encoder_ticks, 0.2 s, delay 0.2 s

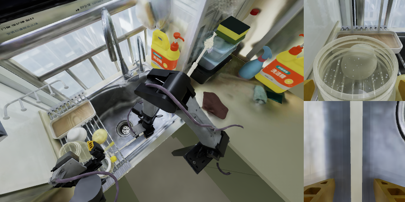R joints 21 140 52 1 -24 -68, 259 -137 -182, -10 40 -91, 99 1 -11, 42. L joints -58 99 24 44 -59 -26, 293 118 80, 96 9 -25, 9 -100 -2, 94. Camera 122 -97 533, 36 -27 -90, -60 -80 0
2288,3645,2645,2057,1779,1277,42,1392,3171,2318,2551,1378,1753,94

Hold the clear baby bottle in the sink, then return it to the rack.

2288,3645,2645,2057,1779,1277,37,1392,3171,2320,2551,1378,1753,90
